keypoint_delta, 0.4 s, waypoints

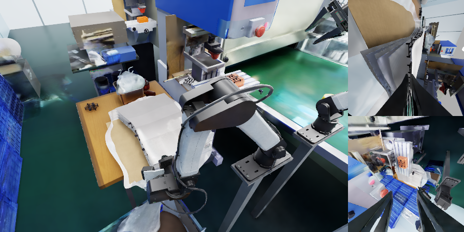R 469 203 634, -52 79 33, 37 56 -74, 49. L -39 596 414, -33 37 87, -15 -93 34, 6. Camera 690, 0 67 74, 100 0 0

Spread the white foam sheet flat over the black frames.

R500501499499497504502502497 L501500499503499501501488507
